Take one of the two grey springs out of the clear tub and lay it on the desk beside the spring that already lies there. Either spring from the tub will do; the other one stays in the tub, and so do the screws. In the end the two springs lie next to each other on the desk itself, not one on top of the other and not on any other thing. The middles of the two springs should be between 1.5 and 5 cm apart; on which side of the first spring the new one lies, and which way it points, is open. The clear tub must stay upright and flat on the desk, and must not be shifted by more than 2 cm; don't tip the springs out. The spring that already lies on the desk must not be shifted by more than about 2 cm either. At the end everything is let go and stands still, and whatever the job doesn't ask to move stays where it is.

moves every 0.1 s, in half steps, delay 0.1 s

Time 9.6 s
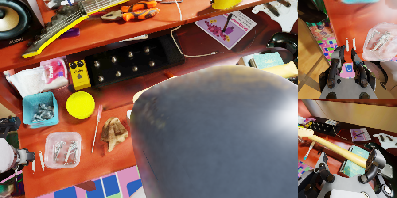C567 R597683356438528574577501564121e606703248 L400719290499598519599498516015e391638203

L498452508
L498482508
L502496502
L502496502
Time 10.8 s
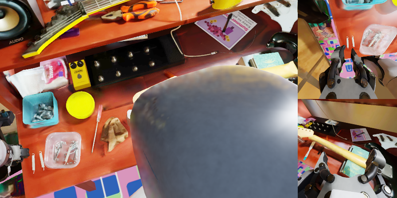C567 R597683356438528574577501564121e606703248 L400711291499598520599498516015e391635202

hold
hold
hold
hold
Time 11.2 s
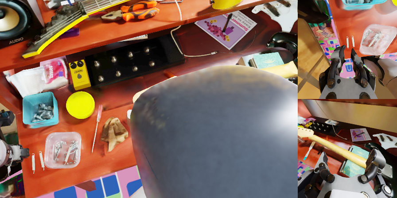C567 R597683356438528574577501564121e606703248 L400711291499598520599498516015e391635202

done
